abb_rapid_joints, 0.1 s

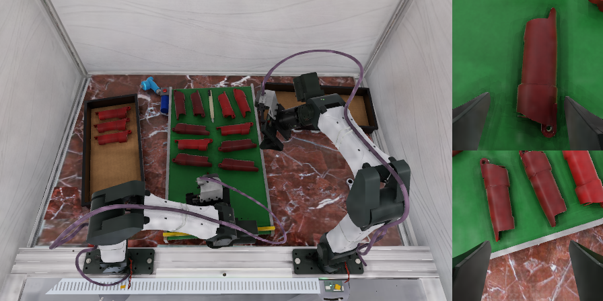R joints 14 93 79 -48 -43 -50, 335 -122 175, 17 74 -65, 97 -24 -1, 73. L joints -84 103 62 -63 -61 -102, 160 53 77, 86 20 -47, 21 -98 -5, 67. Camera -182 6 952, 51 -1 -86, 0 -100 1
T_ROB_R: MoveAbsJ [14.2,92.6,78.8,-48.1,-42.7,-50.5], vmax, fine, tool0;
T_ROB_R: g_MoveTo 73.3;
T_ROB_L: MoveAbsJ [-84.1,103.2,62.3,-62.7,-61.2,-102.1], vmax, fine, tool0;
T_ROB_L: g_MoveTo 67.0;

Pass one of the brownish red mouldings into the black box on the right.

T_ROB_R: g_MoveTo 73.8;
T_ROB_L: MoveAbsJ [-83.9,104.5,60.6,-57.2,-61.0,-102.5], vmax, fine, tool0;
T_ROB_L: g_MoveTo 67.1;
